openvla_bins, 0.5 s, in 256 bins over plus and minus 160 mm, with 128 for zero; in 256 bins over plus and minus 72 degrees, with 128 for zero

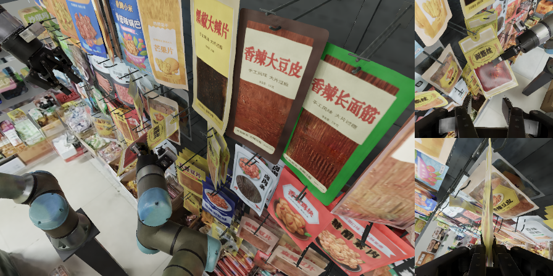R -206 29 804, -28 -45 85, 58 63 52, 7. L -399 -153 698, 52 60 61, -16 77 -61, 50. Camera 1816, 1 -68 -73

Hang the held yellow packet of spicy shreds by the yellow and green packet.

128 129 128 128 128 128 0 110 119 124 122 120 109 146
